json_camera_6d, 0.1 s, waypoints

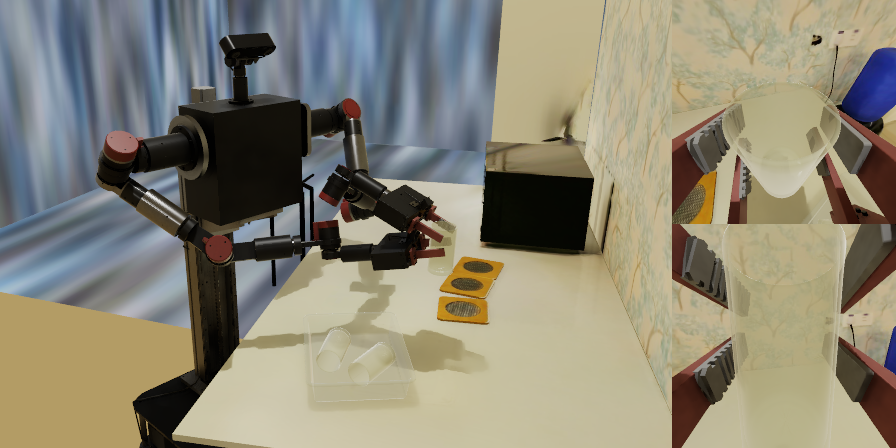R 253 55 1551, 91 -8 -41, -36 34 -87, 62. L 254 19 1537, 79 51 -35, -54 29 -79, 62. Base. Head 0 48. Camera 890, 0 -94 -34
{"right": {"position": [0.253, 0.055, 1.551], "rotation": [-0.214, -0.936, -0.280, -0.363, 0.343, -0.867], "gripper": 0.062}, "left": {"position": [0.254, 0.019, 1.537], "rotation": [0.304, -0.807, -0.506, -0.538, 0.293, -0.790], "gripper": 0.062}, "base": [0.000, 0.000, 0.000], "head": [0.000, 0.836]}

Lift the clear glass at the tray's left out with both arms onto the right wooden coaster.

{"right": {"position": [0.258, 0.050, 1.548], "rotation": [-0.241, -0.934, -0.263, -0.361, 0.338, -0.869], "gripper": 0.055}, "left": {"position": [0.256, 0.014, 1.535], "rotation": [0.284, -0.819, -0.499, -0.537, 0.295, -0.790], "gripper": 0.056}, "base": [0.000, 0.000, 0.000], "head": [0.000, 0.836]}
